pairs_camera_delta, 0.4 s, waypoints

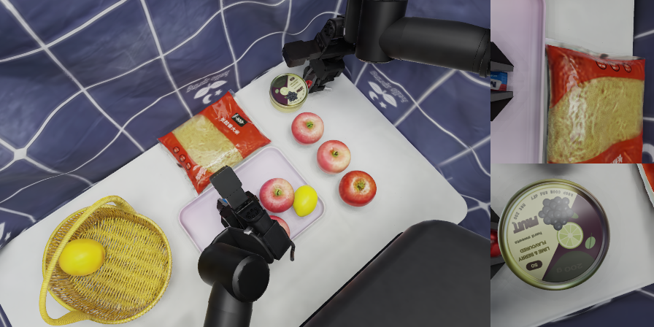R 174 -210 926, -20 37 91, -33 -90 29, 27. L -41 88 825, -37 -18 91, 78 -59 20, 21. Camera 832, 0 -31 -95

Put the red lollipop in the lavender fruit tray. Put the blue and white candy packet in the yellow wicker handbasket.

R: position x=+1 y=-20 z=-64 rotation rx=-0.2 ry=+0.2 rz=+0.0 grip=-17 | L: position x=-9 y=-8 z=-62 rotation rx=-0.1 ry=+0.0 rz=+0.4 grip=-21
